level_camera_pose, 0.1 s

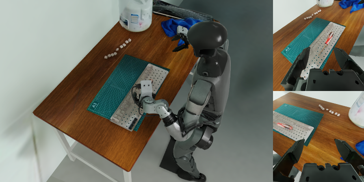R 203 1060 1074, -80 60 1, 4 5 100, 82. L 20 1043 731, -15 57 81, 99 10 12, 66. Camera 1185, -1 81 58, 100 1 0
R551765519420560501504505600082 L505761433485557581599510512066

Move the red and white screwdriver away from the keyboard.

L509768448505568573599506487060
